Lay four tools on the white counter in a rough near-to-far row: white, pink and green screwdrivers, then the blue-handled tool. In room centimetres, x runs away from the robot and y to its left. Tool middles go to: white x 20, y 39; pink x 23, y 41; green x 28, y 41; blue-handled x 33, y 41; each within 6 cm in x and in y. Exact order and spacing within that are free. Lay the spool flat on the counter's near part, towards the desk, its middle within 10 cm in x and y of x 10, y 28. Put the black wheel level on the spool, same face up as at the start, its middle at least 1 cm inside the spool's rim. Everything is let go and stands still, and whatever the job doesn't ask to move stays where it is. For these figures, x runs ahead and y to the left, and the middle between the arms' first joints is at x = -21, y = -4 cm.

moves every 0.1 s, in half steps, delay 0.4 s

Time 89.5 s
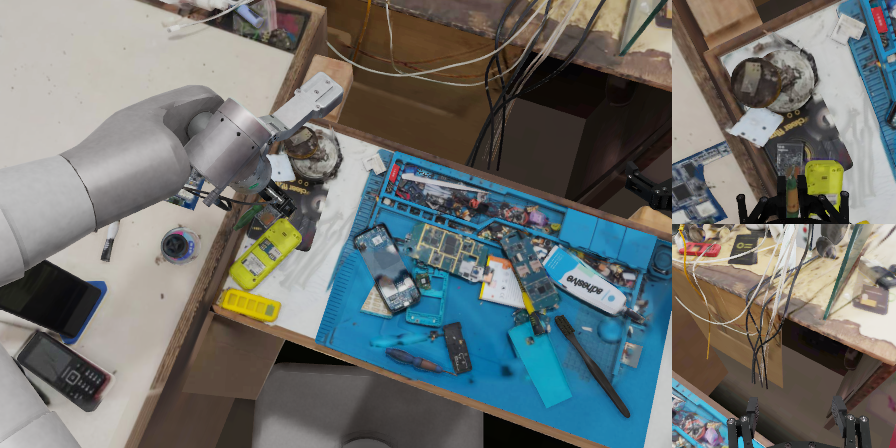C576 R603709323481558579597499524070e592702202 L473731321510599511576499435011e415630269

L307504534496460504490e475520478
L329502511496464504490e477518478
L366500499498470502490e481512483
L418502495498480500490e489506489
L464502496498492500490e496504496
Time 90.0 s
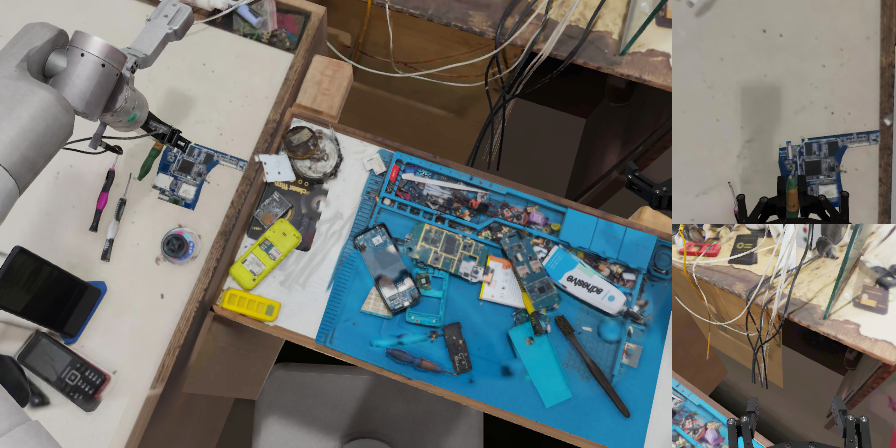C576 R603709323481558579597499524070e592702202 L431732340507599513593499462011e408635264

L490502495
hold
hold
hold
L498512500
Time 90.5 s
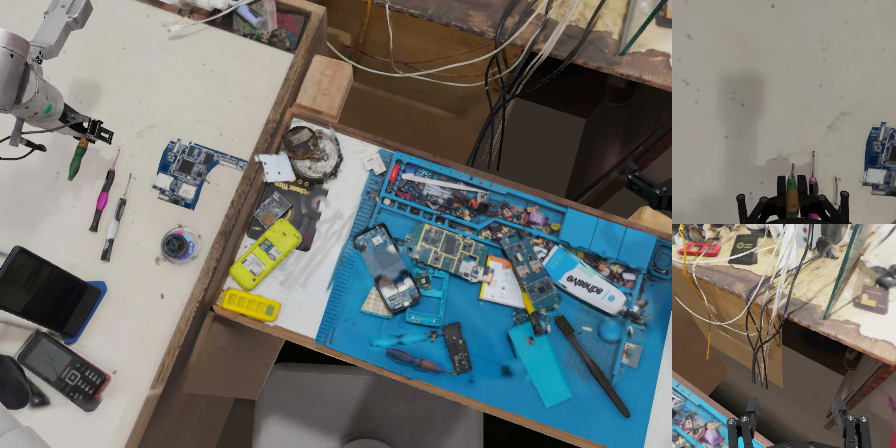C576 R603709323481558579597499524070e592702202 L408732341503599512598499479011e405637261

L498524500
L500530498
L504530498
L502530500
L502530500e513498513
L502530500e513496513
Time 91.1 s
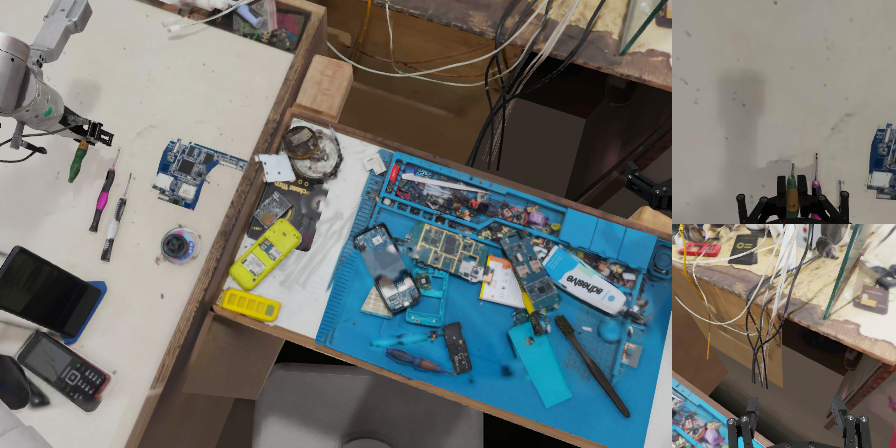C576 R603709323481558579597499524070e592702202 L408735341503599512598499479011e405638262

L494526500
L498520502
L500518498
L502512498
L500508498
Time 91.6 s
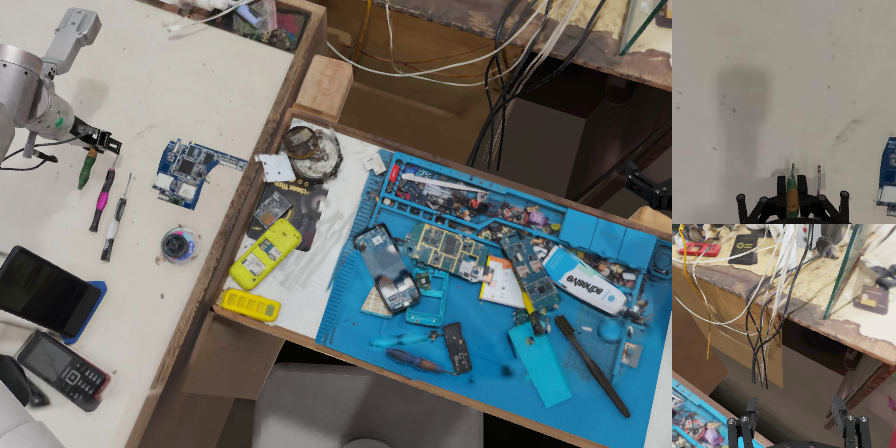C576 R603709323481558579597499524070e592702202 L408742341504599512598499479011e408640264

L500506500500500502514
L500504500500500502509
L504502500500502500506
L504500500
hold
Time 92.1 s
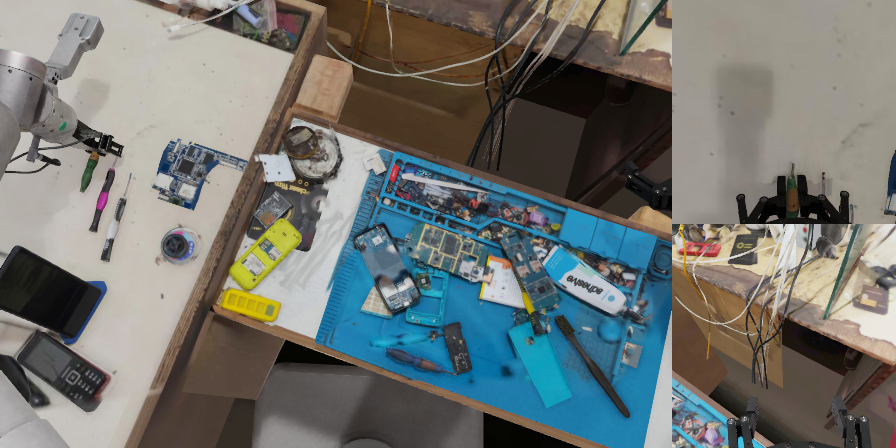C576 R603709323481558579597499524070e592702202 L408745341503599512598499479012e408641265

hold
L502480500
L502460500
L512446493502506500509e483456485
L527444482502512500509e479450477
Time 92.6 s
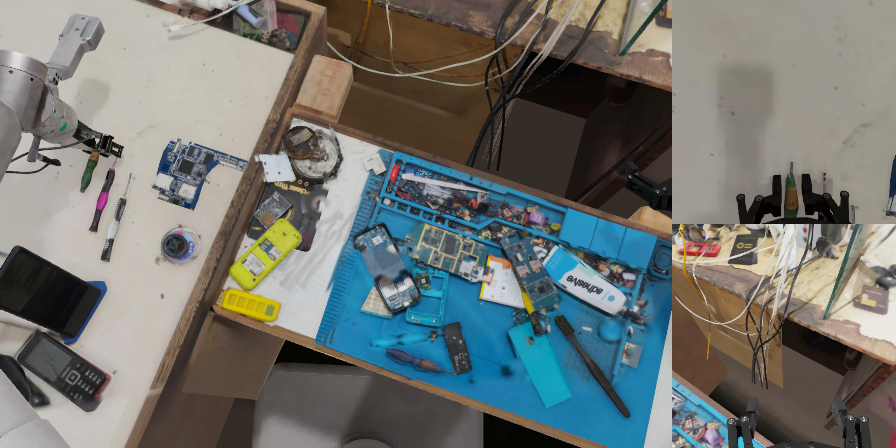C576 R603709323481558579597499524070e592702202 L408745341503599512598500479019e408641265

L542446471500518500506
L548450467500520500500
L531470480500514498500
L510488495
L496500498
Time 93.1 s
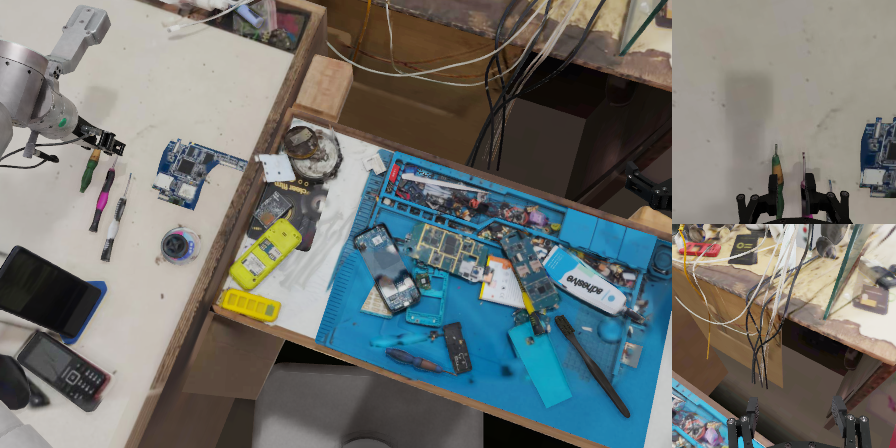C576 R603709323481558579597499524070e592702202 L412735338503599512596500473027e406634262

hold
hold
hold
hold
hold
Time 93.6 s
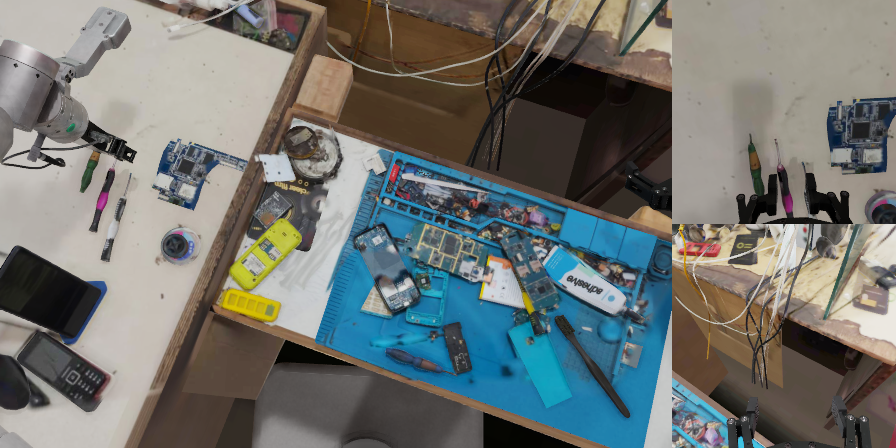C576 R603709323481558579597499524070e592702202 L418730335505599511594499465027e403630259

L520500501500506502500e504498504
L578500505500522502500e521496521
L662502500500546502500e545492545
L736504481500568502500e570490565
L780508444498584504500e591490574
L799508397498594504500e609492575
L686506420498558500500e571496545
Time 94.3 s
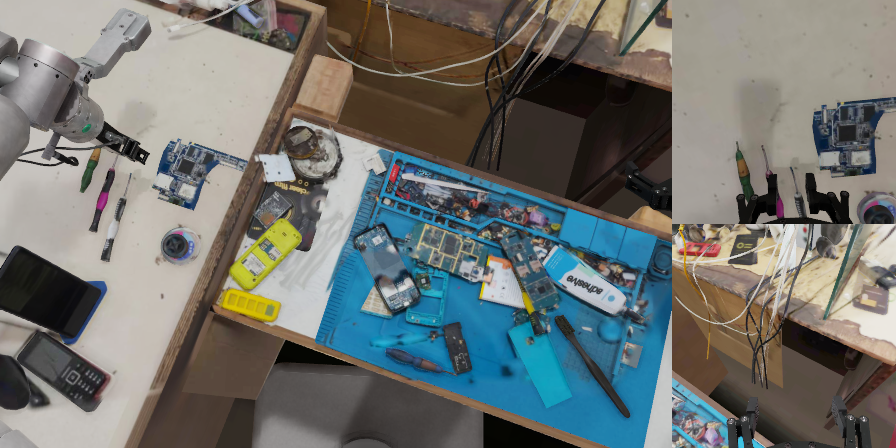C576 R603709323481558579597499524070e592702202 L427730335505599511590501456027e406630261

L672508389498562500500e576496537
L697508338500582502500e605498543
L659504360496562498500e582498531
L619504357496558498500e579500521
L618502325500570498500e595500520
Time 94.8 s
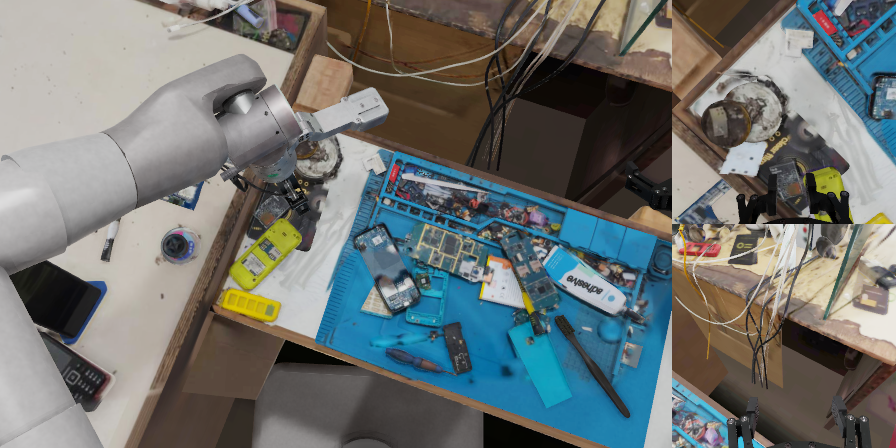C576 R603709323481558579597499524070e592702202 L485732319508599507547502412027e426628276

L620500281494578496500e607502517
L569498328496560498500e582504507
L535498398498536498500e550502503
L515498457498514498500e520502501
L507500490
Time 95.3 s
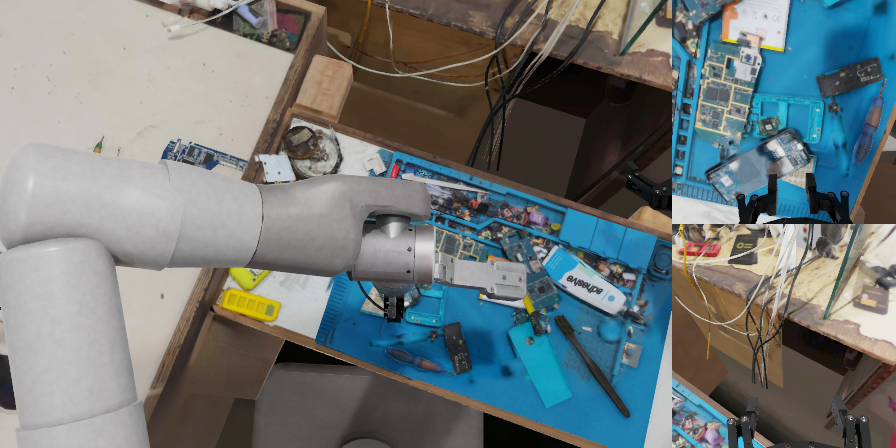C576 R603709323481558579597499524070e592702202 L522733279511599499487501401027e447627282

L504500498
L504500498
hold
hold
hold
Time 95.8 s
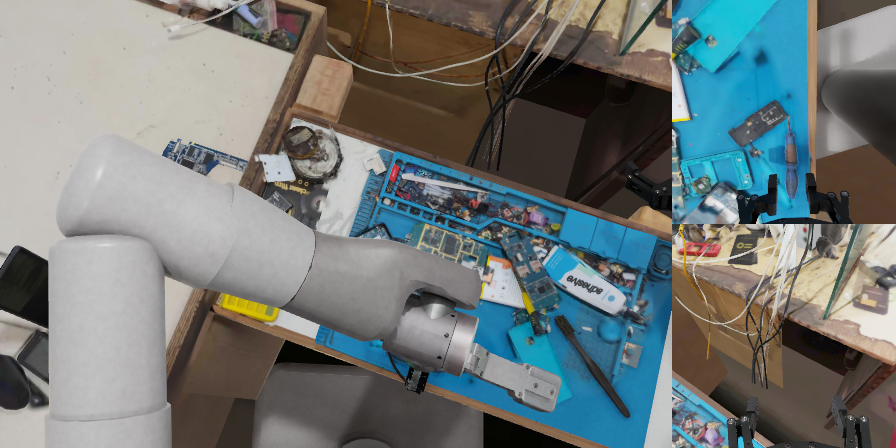C576 R603709323481558579597499524070e592702202 L529732261512599495466500406027e457628283

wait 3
L502510498500500498500
L504518498498500496500
L500526496496498496500
L500526498496496494500
L498526500498496496500e500506500
L498526500498498496500e502506500
L498526504
L496528502
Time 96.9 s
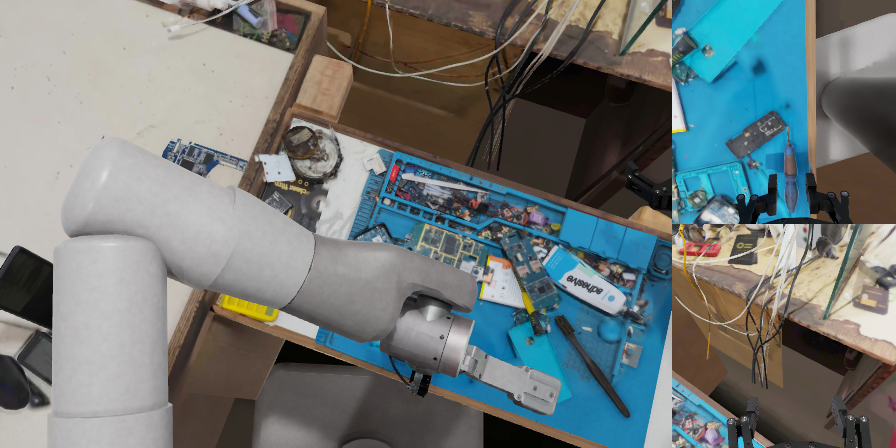C576 R603709323481558579597499524070e592702202 L531736260516599494466500406027e457630284

L494526500
L496522500
L496516502
L498512502
L498510500e494518500
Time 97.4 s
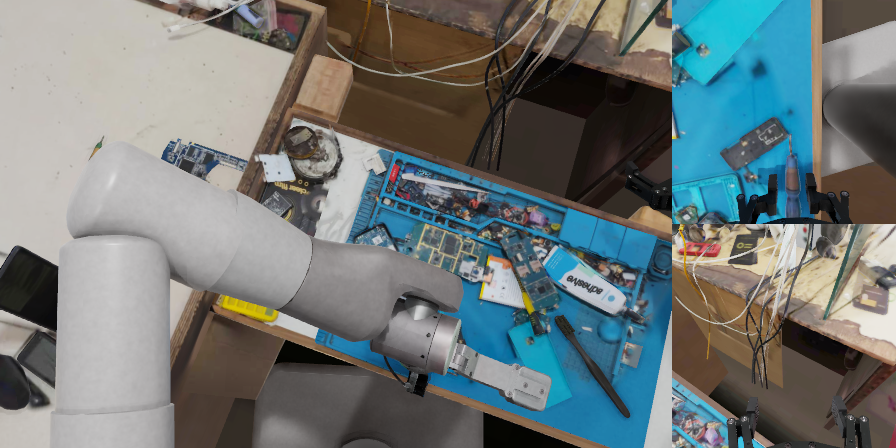C576 R603709323481558579597499524070e592702202 L531742260519598493467500406027e457633284

L498508500e494518500
L498504500500498500472
L498502504500498500472
L498500502500498500484
L498500502500498500486
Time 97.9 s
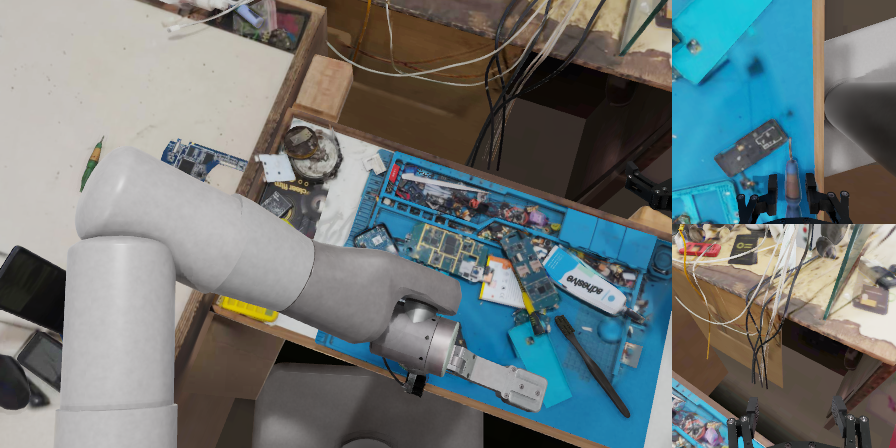C576 R603709323481558579597499524070e592702202 L531745260518598493466500406027e458636284

L498500502500500500486
L498500500500500500486
L498480500
L498460500
L487448513500508500490
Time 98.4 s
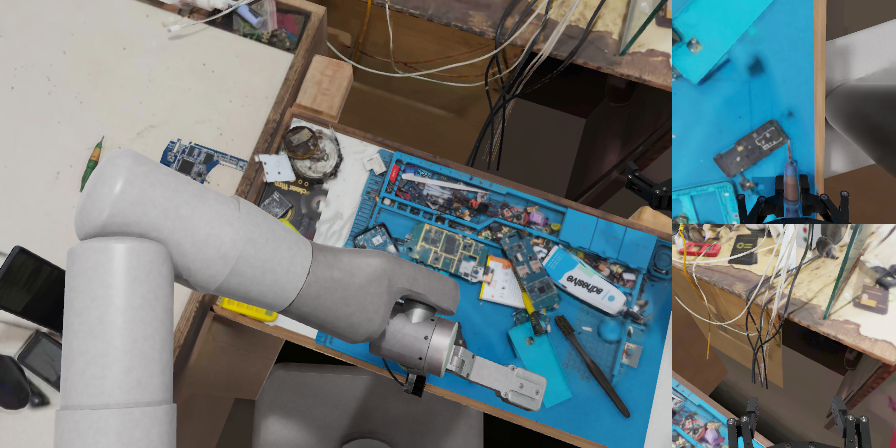C576 R603709323481558579597499524070e592702202 L531745260519598493467500406015e457637284

L470446524500514500490
L455448539504518500490
L447452541504520500490
L464472528502510500490
L487490513
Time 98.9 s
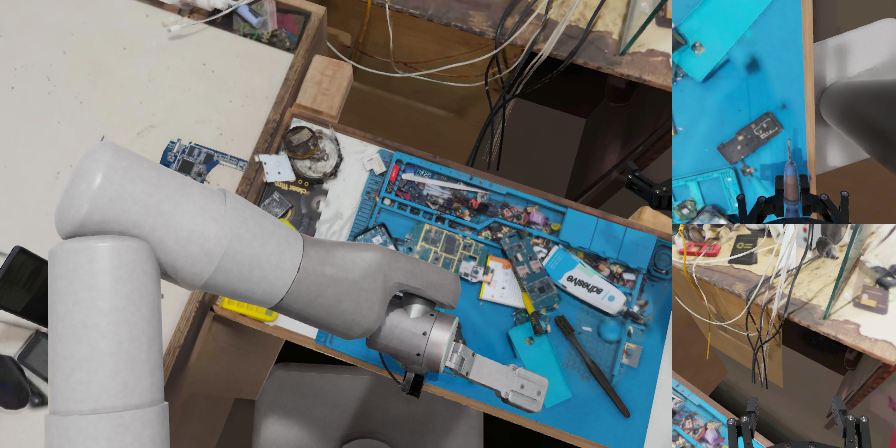C576 R603709323481558579597499524070e592702202 L529738260518598491464498407015e454631284

hold
hold
hold
L497500510500498500490e498498500
L496500538500488500490e488502499
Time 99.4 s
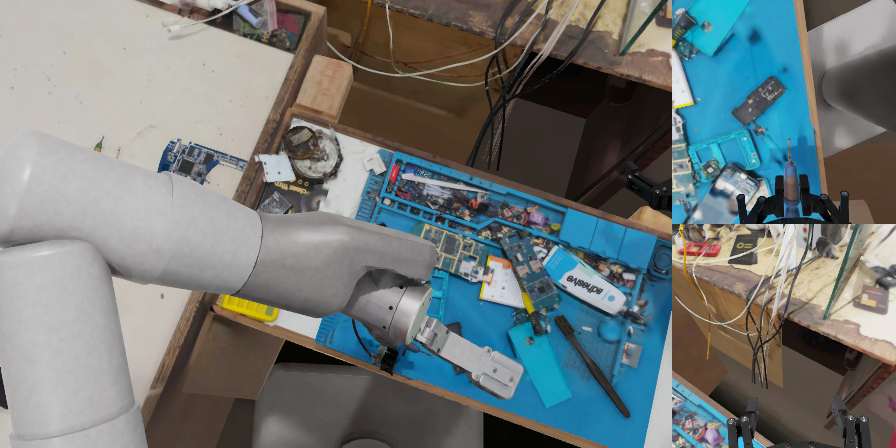C576 R603709323481558579597499524070e592702202 L521730266518598491455500411015e447620281

L489502583502470500490e474508498
L476504625504454500490e462516496
L456504655504444500490e450520493
L428504678502434500490e443524490
L394506690500424500490e437526486
L355508689500418500490e433528480
L320508679500416500490e429530475
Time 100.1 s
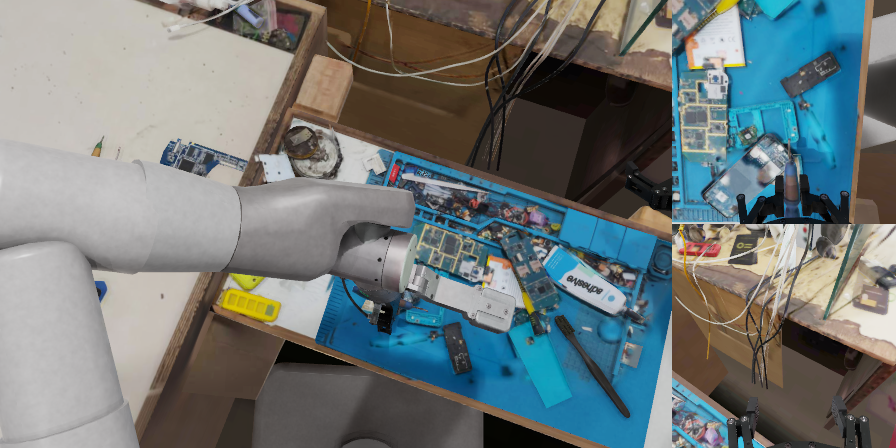C576 R603709323481558579597499524070e592702202 L518730284519598496476501403015e441621280

L287510659498414500490e430530471
L263510629498414500490e432530468
L247508598498416502490e436528464
L247506564498422502490e442526462
L261504537500430500490e448522463
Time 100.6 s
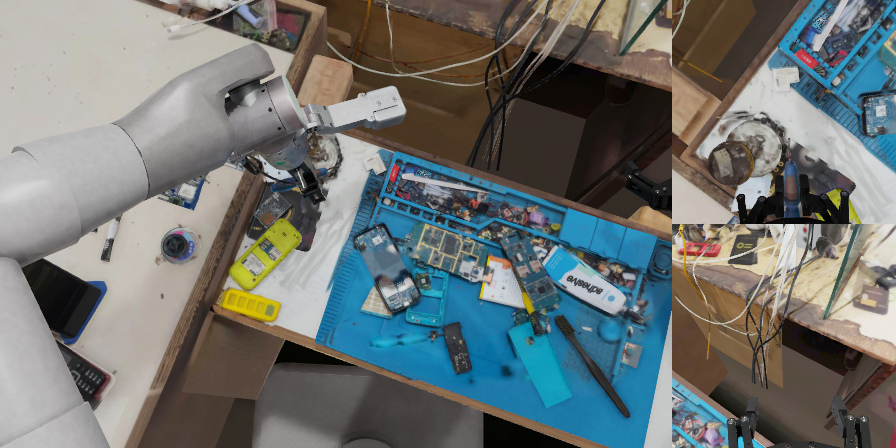C576 R603709323481558579597499524070e592702202 L485731329518598509543500410015e425628276

L285500512502438500490e456518465
L318500496502448502490e464514470
L362500489500462502490e475510478
L419500489500478500490e487506487
L466500494500492500490e494502494
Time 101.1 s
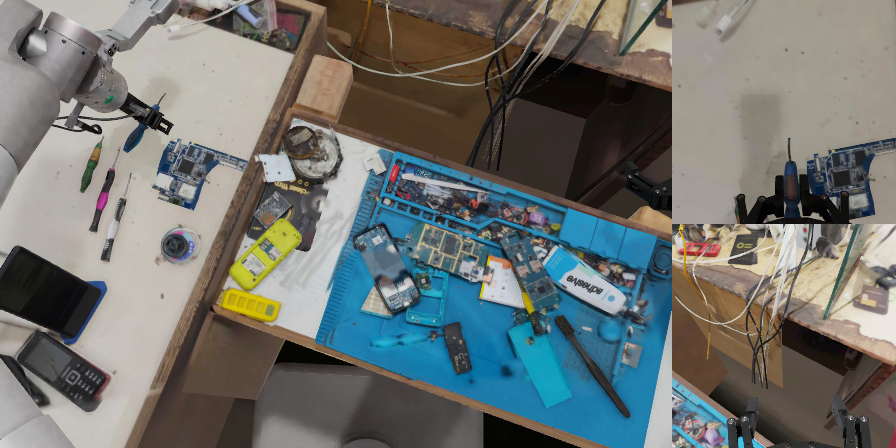C576 R603709323481558579597499524070e592702202 L425732348509598517590499457015e411634267

L490502497
hold
hold
hold
L498510502
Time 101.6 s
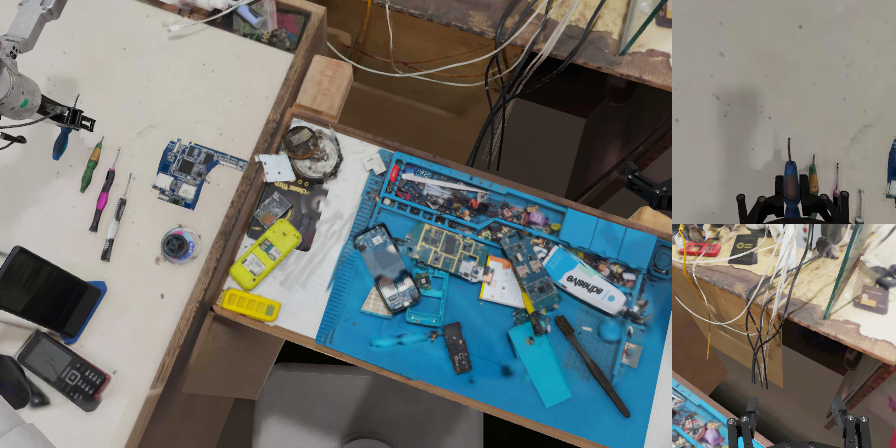C576 R603709323481558579597499524070e592702202 L402732346505598519598499479015e406636263

L500522502
L502528500
L502530500
L500528500
L502530498
L502528500
L502530500
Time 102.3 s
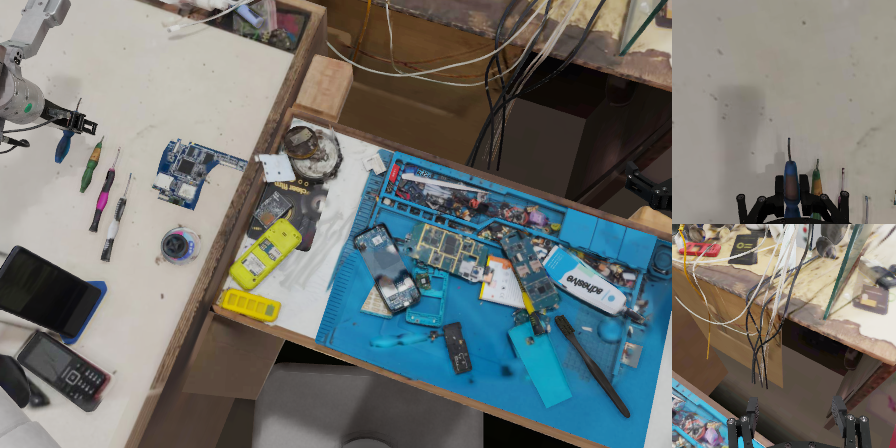C576 R603709323481558579597499524070e592702202 L401736346505598519598500479015e407638264

L502522500
L502516498
L502510502
L504508502
L504504500500500500514
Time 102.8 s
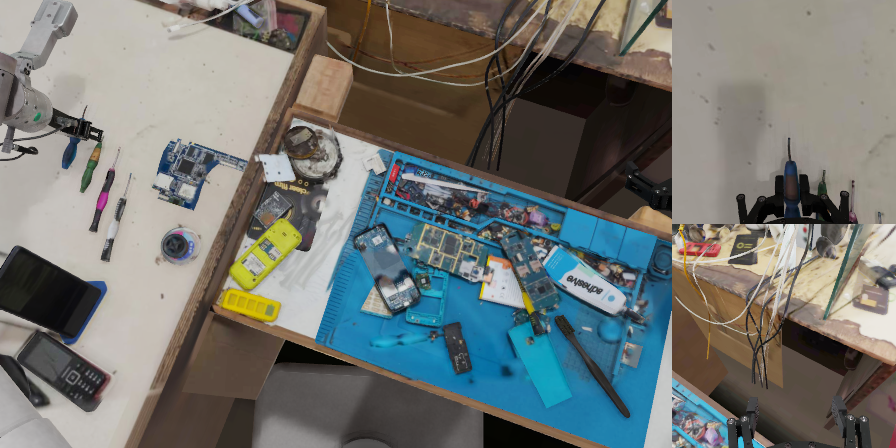C576 R603709323481558579597499524070e592702202 L401743346504598519598500479015e409641265

L502500500500500500509
L502500500500500500506
hold
hold
hold
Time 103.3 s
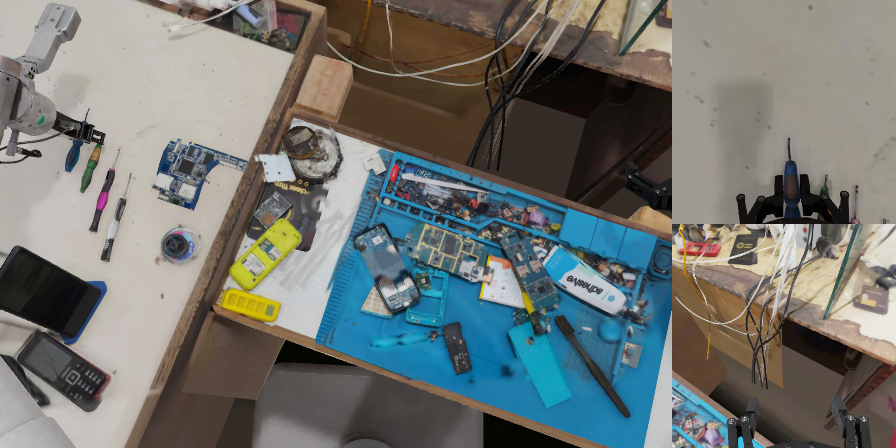C576 R603709323481558579597499524070e592702202 L401745346504598519598500479019e410643266

L502480500
L500460500
L489434491502500500540
L477422478502500500540
L470422468502500500535
L470426464500500500516
L481458477500498500506
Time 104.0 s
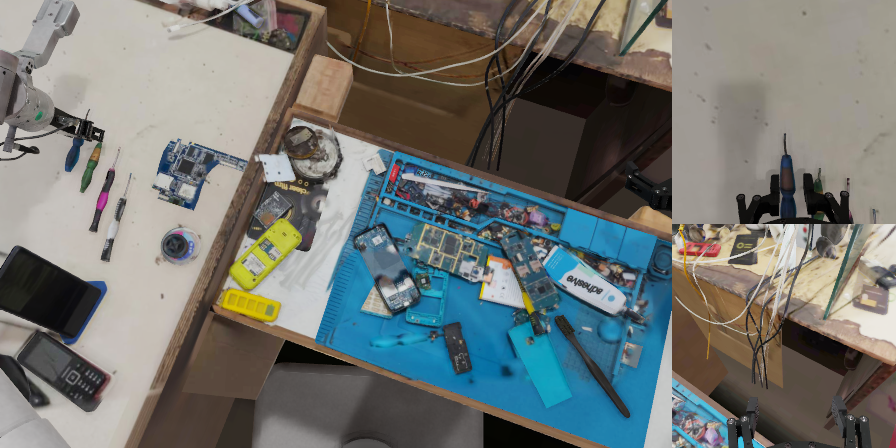C576 R603709323481558579597499524070e592702202 L401740345504598518598500479029e408640264

L494484496
hold
hold
hold
hold
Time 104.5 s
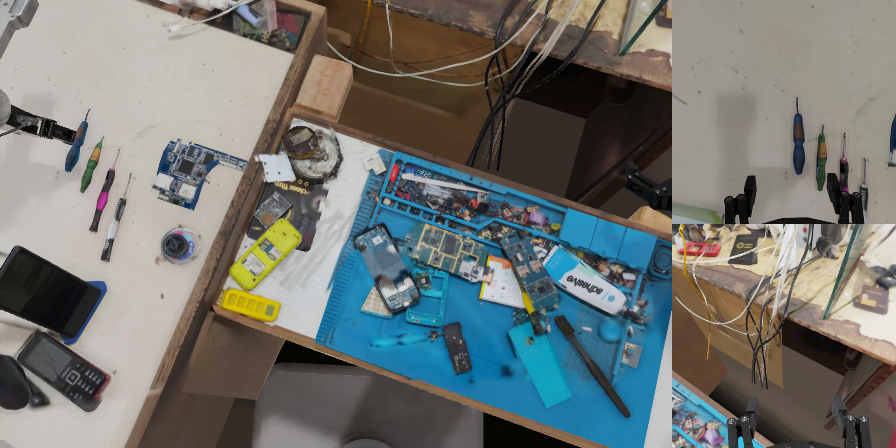C576 R603709323481558579597499524070e592702202 L396725339504598519598500479069e400631255

hold
hold
hold
hold
hold
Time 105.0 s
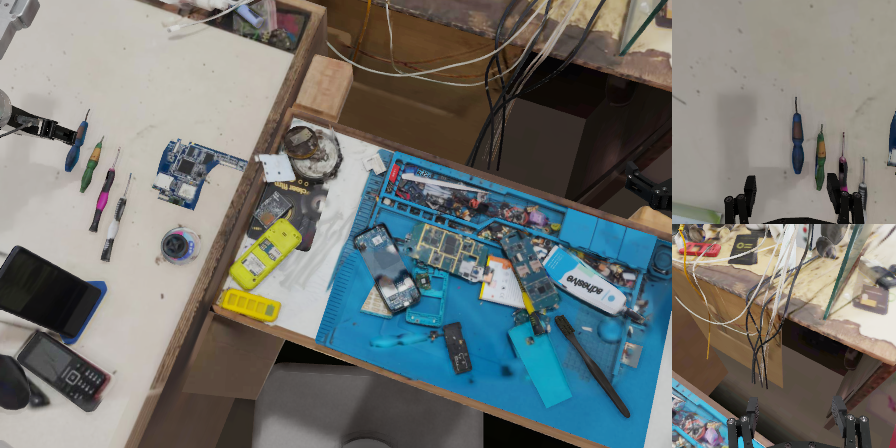C576 R603709323481558579597499524070e592702202 L396725339504598519598500479069e400631255

hold
hold
hold
hold
hold
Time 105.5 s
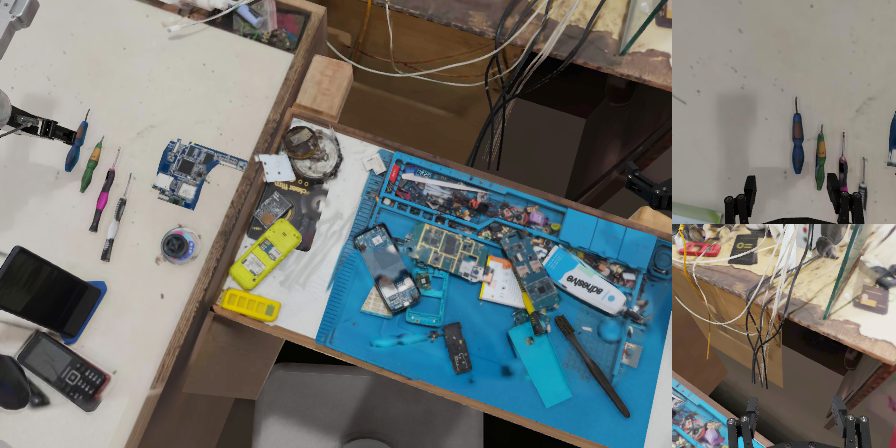C576 R603709323481558579597499524070e592702202 L396725339504598519598500479069e400631255

done
